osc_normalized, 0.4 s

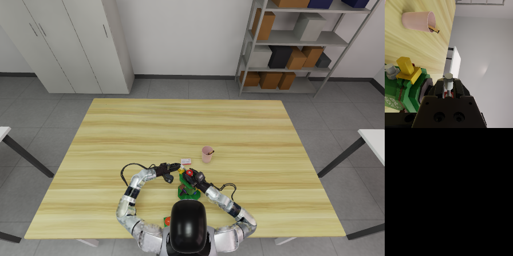R 312 3 250, 70 71 0, -71 70 1, 33. L 346 54 250, 43 -87 -26, 18 -20 96, 12. Camera -130 5 1116, 65 -2 -76, 0 -100 3

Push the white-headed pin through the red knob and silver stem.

[0.004, -0.005, -0.005, 0.002, 0.005, 0.001, 1.00, -0.025, -0.031, -0.001, 0.000, 0.000, 0.000, 1.00]
